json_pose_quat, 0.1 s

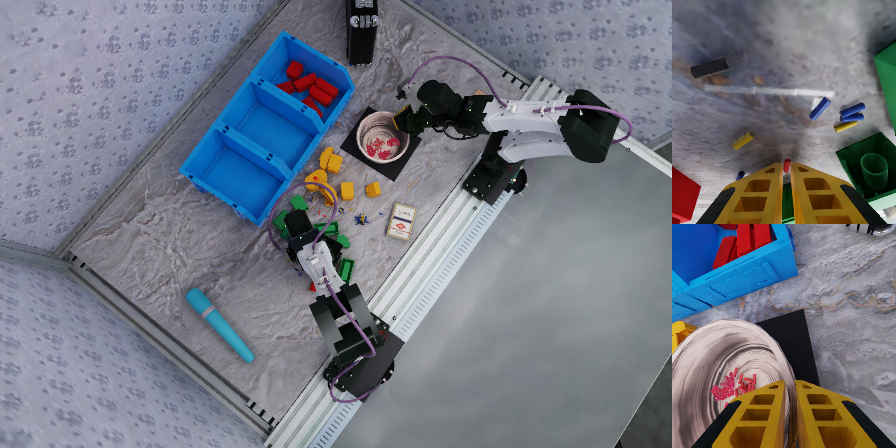R 273 -237 65, 67 19 -72, -6 -95 -31, 6. L 185 162 14, -20 -18 -96, 16 -98 15, 5. Camera 87 285 1290, 11 -16 -98, -79 -61 1
{"right": {"position": [0.273, -0.237, 0.065], "rotation": [0.134, -0.922, 0.086, -0.353], "gripper": 0.006}, "left": {"position": [0.185, 0.162, 0.014], "rotation": [0.083, 0.988, 0.073, -0.109], "gripper": 0.005}}

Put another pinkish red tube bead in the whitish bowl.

{"right": {"gripper": 0.002}, "left": {"rotation": [0.084, 0.988, 0.073, -0.109], "gripper": 0.000}}
